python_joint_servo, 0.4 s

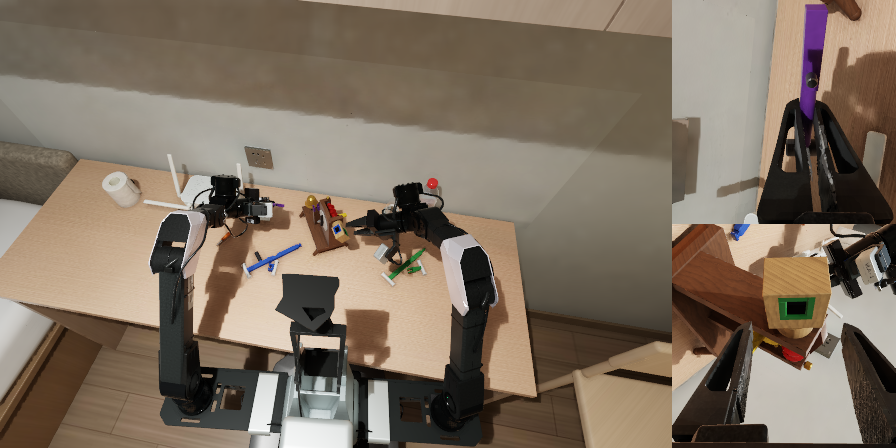R joints 19 116 -94 25 52 -151, 398 -63 180, 10 88 -47, -16 48 86, 49. L joints -4 124 -84 -5 -32 85, 527 201 99, 58 -59 -56, -71 -3 -70, 8. Camera -130 -29 989, 56 2 -83, 5 -100 2
right.servo_j([0.334, 2.029, -1.638, 0.440, 0.904, -2.628])
right.gripper.move(0.049)
left.servo_j([-0.071, 2.165, -1.473, -0.088, -0.552, 1.489])
left.gripper.move(0.008)

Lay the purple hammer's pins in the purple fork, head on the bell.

right.gripper.move(0.050)
left.servo_j([-0.194, 2.327, -1.473, -0.740, -0.824, 1.594])
left.gripper.move(0.000)
